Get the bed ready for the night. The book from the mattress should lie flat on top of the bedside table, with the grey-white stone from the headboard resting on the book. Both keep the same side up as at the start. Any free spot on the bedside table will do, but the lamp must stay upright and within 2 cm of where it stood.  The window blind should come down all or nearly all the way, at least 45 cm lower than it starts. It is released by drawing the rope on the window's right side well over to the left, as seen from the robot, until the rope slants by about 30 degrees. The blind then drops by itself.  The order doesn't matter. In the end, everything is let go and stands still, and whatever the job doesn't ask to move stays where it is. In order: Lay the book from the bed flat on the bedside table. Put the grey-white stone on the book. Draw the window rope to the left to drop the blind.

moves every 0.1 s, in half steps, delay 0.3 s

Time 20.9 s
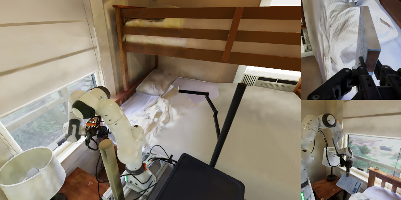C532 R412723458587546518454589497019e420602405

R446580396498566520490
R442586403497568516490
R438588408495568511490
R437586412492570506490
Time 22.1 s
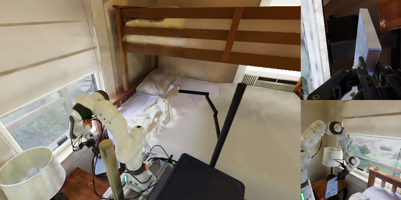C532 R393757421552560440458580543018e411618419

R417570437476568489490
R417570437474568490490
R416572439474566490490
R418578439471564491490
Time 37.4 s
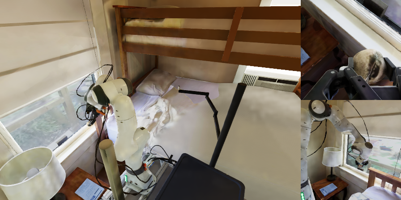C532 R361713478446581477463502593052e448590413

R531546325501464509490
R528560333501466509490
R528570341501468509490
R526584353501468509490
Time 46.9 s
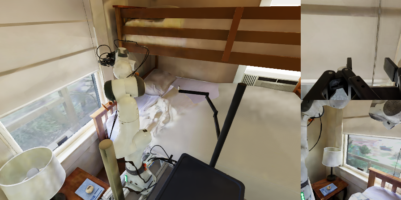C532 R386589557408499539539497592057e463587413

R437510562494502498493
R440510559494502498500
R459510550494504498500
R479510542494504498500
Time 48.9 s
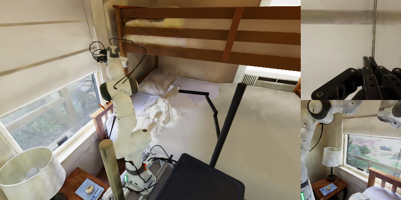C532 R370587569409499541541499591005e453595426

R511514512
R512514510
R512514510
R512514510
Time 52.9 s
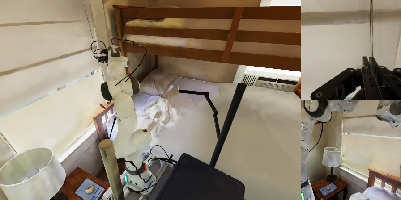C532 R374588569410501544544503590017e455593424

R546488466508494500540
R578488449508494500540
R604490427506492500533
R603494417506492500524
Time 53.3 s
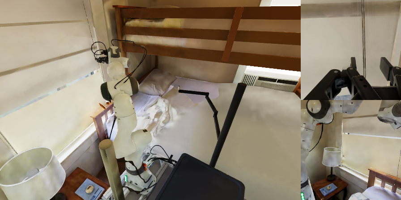C532 R375590571411502545545503589050e454594425

R592498411506492500515
R554504420505492497505
R523510432505490497500
R501512442505490497500
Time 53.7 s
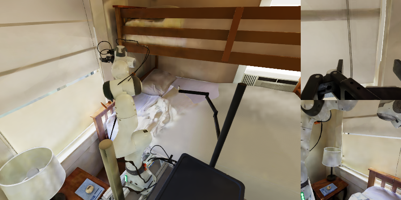C532 R389588569411500546546502589086e459591422

R494514452505490497500
R493512456505490497500
R492508458505490497500
R494504458507492498500
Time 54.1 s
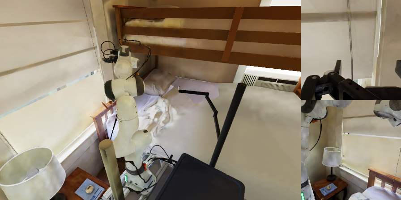C532 R395588565411500546546503589088e463588417

R493504460507492496500
R493504460507492496500
R493504460505492497500
R493504460505492497500
R493504460505492497500
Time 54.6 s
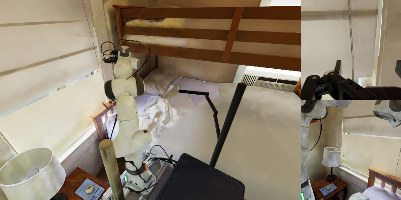C532 R395588565411500545545503589088e463588417

R493504460505492497500
R493504460505492497500
R493504460505492497500
R497504463505494497500
R498504472502496499500
R501504484
R500504492
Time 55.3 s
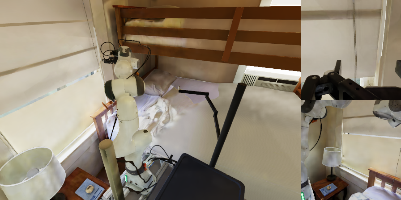C532 R394588562410500543543501590088e463588415

R499504496
R499504498
R499504498
R499504498
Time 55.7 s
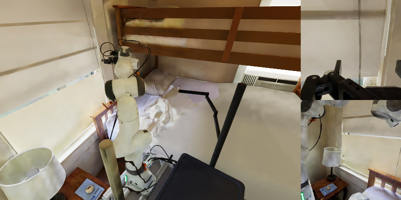C532 R394588560410500543543501590088e464587414

hold
hold
hold
hold
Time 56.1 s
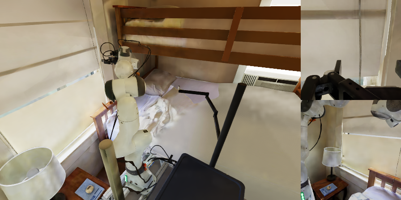C532 R394588560410500543543501590088e464587414

hold
hold
hold
hold
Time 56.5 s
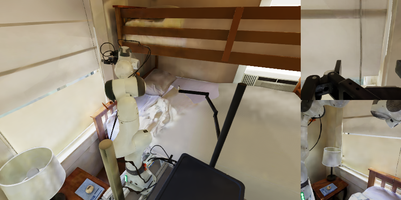C532 R394589560409500542542501591088e464587413

hold
hold
hold
hold
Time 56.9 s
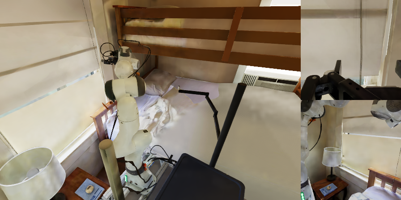C532 R394589560409500542542501591088e464587413

done
